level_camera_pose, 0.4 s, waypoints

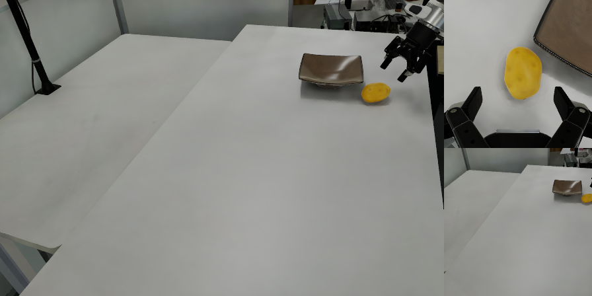R 493 568 1024, -52 84 -12, -23 0 97, 90. Camera 655, -5 63 78, 100 7 0
R623642506448584488477500597090

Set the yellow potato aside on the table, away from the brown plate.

R622642508447584488476499597090
